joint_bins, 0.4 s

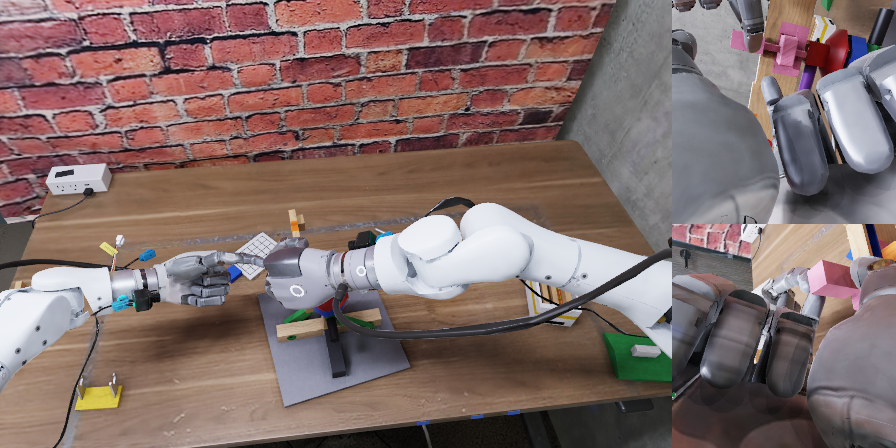R joints -2 -48 -58 -130 -87 42 16, 488 71 250, 86 10 -49, 8 -99 -7, 26, tips -57 -147 230, -54 -180 230, -26 -147 133, -5 -150 127, 11 -158 120. L joints 16 65 55 -82 -73 20 -53, 494 142 254, -51 -82 27, 36 -48 -80, 56, tips -80 136 218, -79 203 218, -34 149 119, -14 153 120, 4 157 115. Camera 41 66 873, 64 -10 -76, -15 -99 0

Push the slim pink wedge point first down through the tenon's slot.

132 123 135 113 149 132 144 79 128 129 128 128 128 128 128 128 128 128 128 128 128 128 128 128 128 128 128 128 128 128 159 128 128 128 128 128 128 128 128 128 128 128 128 128 128 128
